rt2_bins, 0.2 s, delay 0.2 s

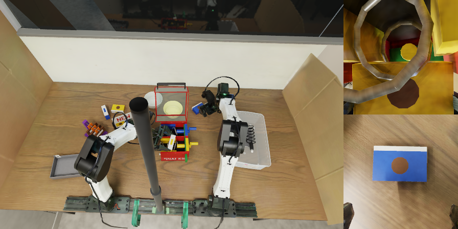R 536 -241 79, 39 30 -87, 60 -80 -1, 91. L 279 -33 135, -15 -86 -49, 97 -21 8, 76. Camera -112 -36 1008, 54 0 -84, 3 -100 2

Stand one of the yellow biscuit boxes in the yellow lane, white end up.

0 128 128 128 128 128 128 1 130 128 126 127 139 132 158
